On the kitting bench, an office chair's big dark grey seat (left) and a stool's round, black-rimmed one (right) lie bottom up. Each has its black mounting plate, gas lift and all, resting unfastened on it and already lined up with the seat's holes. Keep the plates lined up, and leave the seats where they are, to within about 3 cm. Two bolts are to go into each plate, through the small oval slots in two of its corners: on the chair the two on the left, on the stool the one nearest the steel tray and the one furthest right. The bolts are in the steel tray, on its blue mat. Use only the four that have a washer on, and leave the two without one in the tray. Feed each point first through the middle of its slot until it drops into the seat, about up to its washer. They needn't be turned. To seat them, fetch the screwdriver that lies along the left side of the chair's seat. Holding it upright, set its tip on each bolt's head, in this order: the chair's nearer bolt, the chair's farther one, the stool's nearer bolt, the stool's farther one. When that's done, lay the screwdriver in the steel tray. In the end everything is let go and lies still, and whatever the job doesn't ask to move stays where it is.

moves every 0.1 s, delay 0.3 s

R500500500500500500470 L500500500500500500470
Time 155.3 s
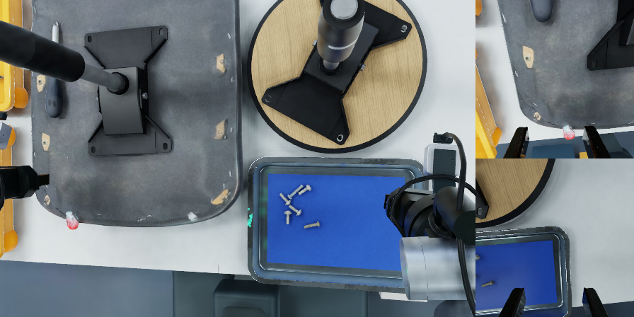C601 R542676221506599513600495492055e542634153 L368674227506600502600494495055e345629168

R500500500500500500469 L500500500500500500470
R500500500500500500482 L500500500500500500481
hold
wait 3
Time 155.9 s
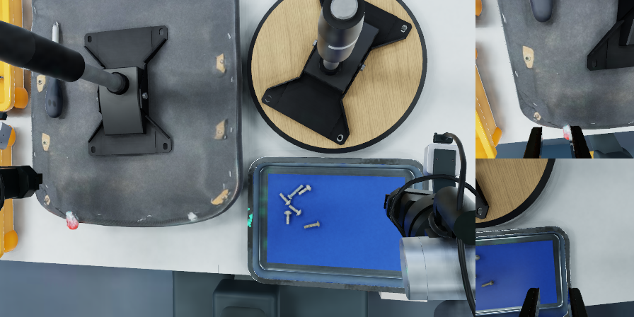C601 R542676221506599513600495492025e542634153 L368674227506600502600494495025e345629168

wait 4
Re500500500
R499501500500501500500e500500500
R498502500500503500500e499500500
R498502499500505501500e499501500
R497503499500506501500e499501500
R496504499500508501500e499501500
R495505499499509502500e498501500
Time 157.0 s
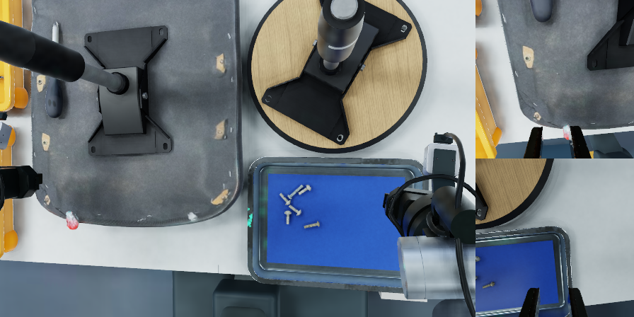C601 R542676221506599513599496489025e542634153 L368674227506600502600494495025e345629168

R494506499499510502500e498502500
R493506499500511502500e497502500
R492506499500512502500e497502499
R492507498499514501500e497502500
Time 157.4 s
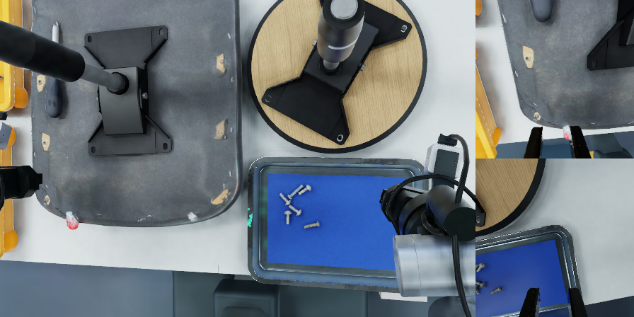C601 R540678221505599511597497477025e542634153 L368674227506600502600494495025e345629168

R492508498499515501500e497502500
R491508498500515502500e497502499
R490508498500516502500e497502499
R490509496499517502500e496502499
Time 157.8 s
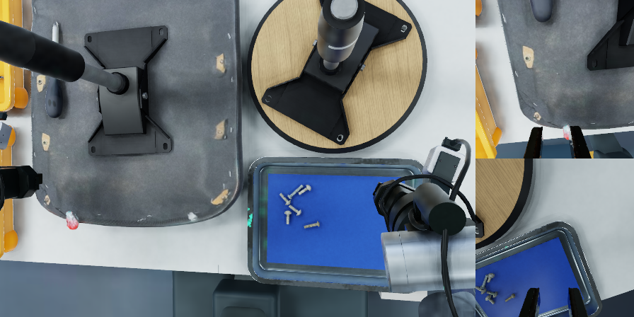C601 R538681220505599510591499459025e540635153 L368674227506600502600494495025e345629168

R489509497499518502500e496502500
R488509497500519502500e496502500
R487509498500519502500e496502500
R487509496499520502500e496503500
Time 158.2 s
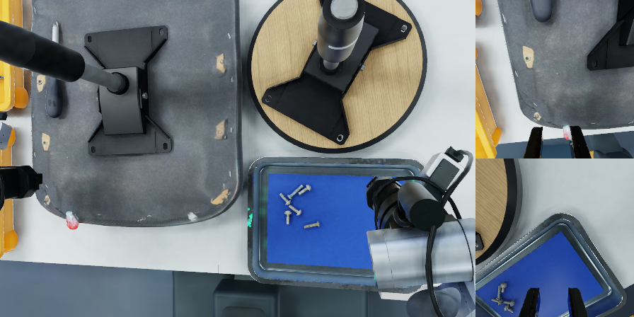C601 R534684219505600508578501438025e539635152 L368674227506600502600494495025e345629168

R487509497499520502500e495503500
R487509497500520502500e495503500
R486509496500521501500e496502499
R486509495499522501500e496502499
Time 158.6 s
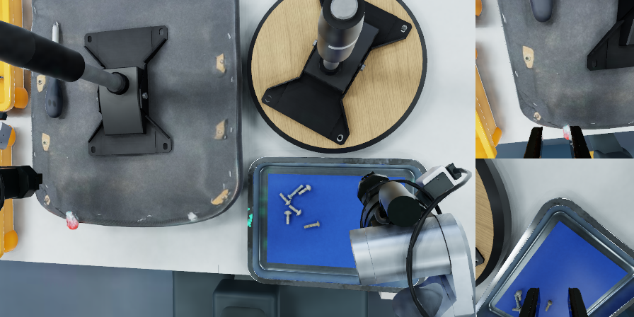C601 R529687218504600506556502417025e538636152 L368674227506600502600494495025e345629168

R485509495499522501500e495503500
R485509496500522501500e495503500
R485509496500521502500e495502499
R485509495500522501500e495502499
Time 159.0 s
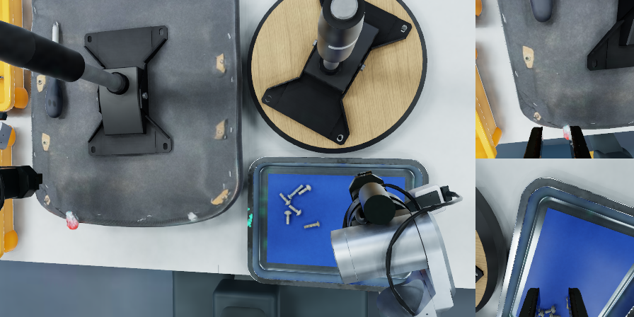C601 R523691216505600504527503404025e536637152 L368674227506600502600494495025e345629168

R485508494499522501500e495502499
R484508494499522501500e495503500
R484508495500522501500e495502500
R483507495500521501500e495502499
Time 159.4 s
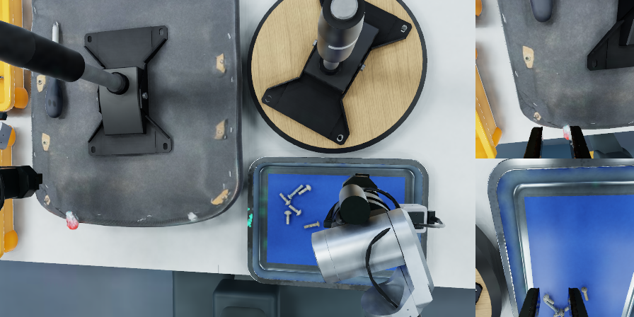C601 R517694214504600503494503400025e534638152 L368674227506600502600494495025e345629168

R484507494500521501500e495502499
R485507495500521500500e495502499
R485506494500521500500e495502499
R484506495500520501500e495502499
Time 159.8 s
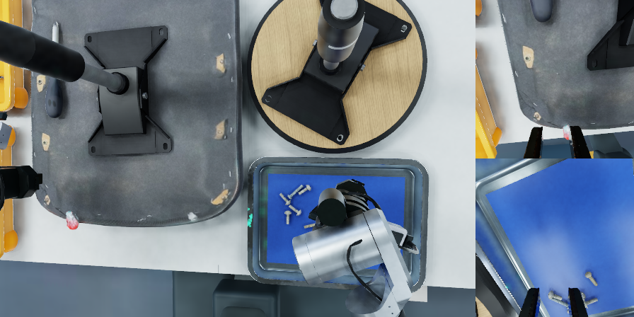C601 R510698212503600501458502409025e532639152 L368674227506600502600494495025e345629168

R484505495500520501500e495502499
R485505494500520501500e495502499
R485505495500519501500e496501499
R486505494500518500500e496501499
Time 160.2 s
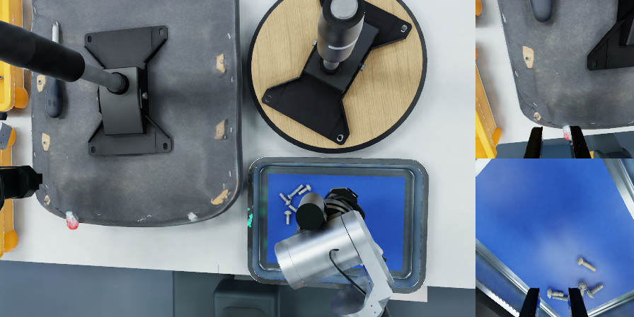C601 R505700210503600500435502424025e530640151 L368674227506600502600494495025e345629168

R486504495501518500500e496501499
R486503495501517501500e496501499
R487503495500516501500e496501499
R488503495500516500500e496502500
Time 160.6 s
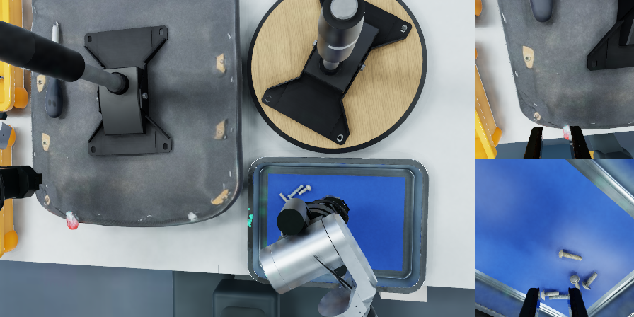C601 R499702207503600500416502446025e528641151 L368674227506600502600494495025e345629168

R488503495500515500500e496501500
R488503495500513501500e496501500
R489502496500513501500e497501499
R490502497500512501500e497501500
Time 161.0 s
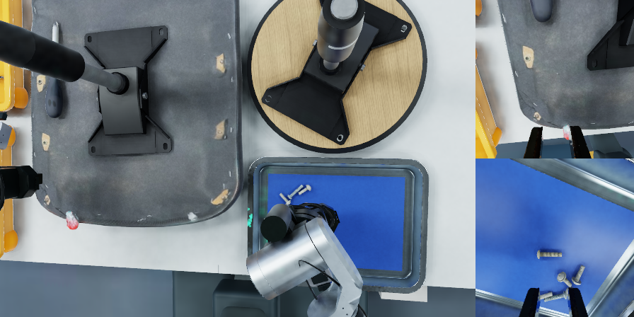C601 R494703205502600500405502468025e527641151 L368674227506600502600494495025e345629168

R491502497500511500500e497501500
R492501497501510500500e498501499
R493501497501508500500e498500499
R494501497500507501500e498500499
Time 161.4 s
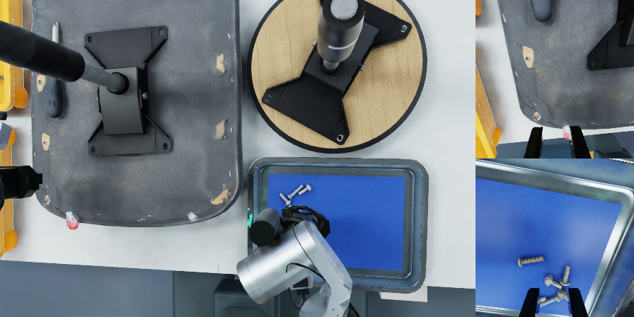C601 R490704204501600499401501486025e526641151 L368674227506600502600494495025e345629168

R495501498500506501500e498500500
R495501498500505500500e499500500
R497500498500503500500e499500500
R498500499e499500500
